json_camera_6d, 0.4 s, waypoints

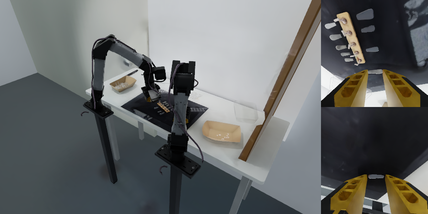R 115 82 1195, 0 83 56, 99 9 -14, 36. L -51 -49 1312, 10 76 64, -91 33 -25, 29. Camera 777, -1 -81 -58
{"right": {"position": [0.115, 0.082, 1.195], "rotation": [0.165, -0.557, 0.814, 0.986, 0.092, -0.137], "gripper": 0.036}, "left": {"position": [-0.051, -0.049, 1.312], "rotation": [0.395, 0.557, -0.731, -0.913, 0.326, -0.245], "gripper": 0.029}}

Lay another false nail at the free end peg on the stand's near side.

{"right": {"position": [0.114, 0.084, 1.196], "rotation": [0.174, -0.555, 0.814, 0.985, 0.099, -0.142], "gripper": 0.037}, "left": {"position": [-0.041, -0.037, 1.317], "rotation": [0.514, 0.510, -0.689, -0.841, 0.459, -0.287], "gripper": 0.026}}
